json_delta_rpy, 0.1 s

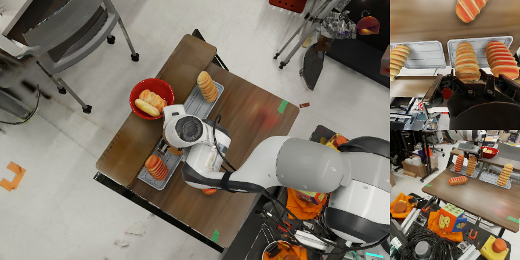R 786 127 117, 32 -4 -95, -1 100 -5, 77. Camera 524 336 1204, 17 -25 -95, -82 -57 0

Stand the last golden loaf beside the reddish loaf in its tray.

{"arm": {"position": {"x": -2.2, "y": -0.1, "z": 1.3}, "rotation": {"roll": -0.4, "pitch": -0.3, "yaw": 0.0}, "grip": 0.91}}
